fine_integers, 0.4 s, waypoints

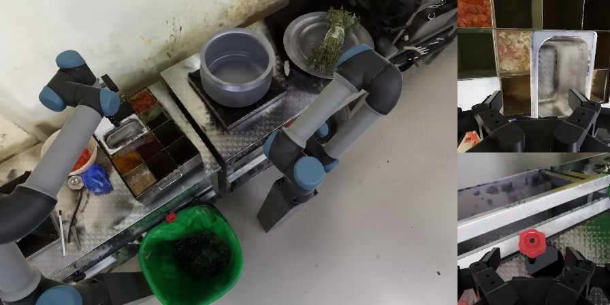R 280 -590 -156, 38 40 -83, 2 90 44, 85. L 549 100 243, -23 -3 -97, -96 -18 24, 85. Camera -156 -51 1214, 34 -18 -92, -47 -88 0
27954,-59006,-15612,1446,26954,6200,8474,54937,9983,24342,22702,-18899,-2375,8490

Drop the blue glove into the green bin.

27948,-58996,-15610,1444,26953,6199,8454,51363,18882,24224,27543,-13407,-1733,8500
